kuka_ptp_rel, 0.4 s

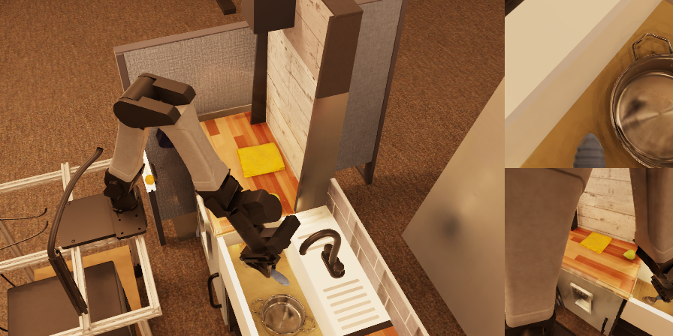R joints -40 109 43 15 7 8, 281 -253 -49, 40 -49 -78, -77 -64 0, 18. Camera 43 -843 990, 22 64 -73, 95 -32 0

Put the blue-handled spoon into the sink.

PTP_REL {A1 0.34, A2 5.17, A3 0.21, A4 1.66, A5 0.13, A6 0.37}
GRIP(0.0)
